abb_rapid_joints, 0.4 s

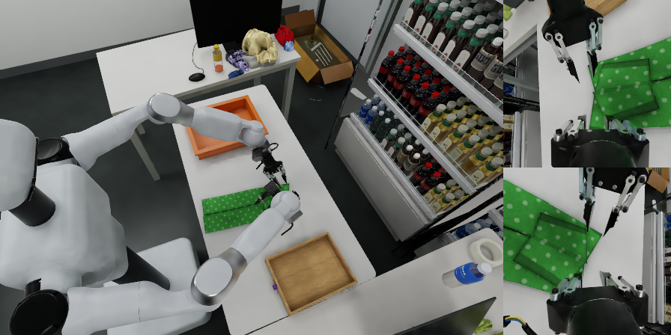R joints -164 -81 113 38 13 -9 -46, 735 38 50, 38 36 -86, 86 20 46, 31. L joints 155 67 -84 -42 -41 -15 37, 733 125 48, 35 -48 -80, -86 17 -48, 31. Camera 403 -415 1131, 17 52 -84, 95 -32 0
T_ROB_R: MoveAbsJ [-164.2,-81.4,112.7,37.9,13.3,-8.6,-45.6], vmax, fine, tool0;
T_ROB_R: g_MoveTo 31.1;
T_ROB_L: MoveAbsJ [155.1,67.4,-84.0,-42.4,-41.1,-15.1,36.7], vmax, fine, tool0;
T_ROB_L: g_MoveTo 31.2;

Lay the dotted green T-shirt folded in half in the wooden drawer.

T_ROB_R: MoveAbsJ [-164.7,-80.2,112.9,40.3,13.6,-11.7,-44.1], vmax, fine, tool0;
T_ROB_R: g_MoveTo 31.6;
T_ROB_L: MoveAbsJ [156.4,68.9,-83.8,-39.2,-40.4,-19.1,35.6], vmax, fine, tool0;
T_ROB_L: g_MoveTo 31.5;
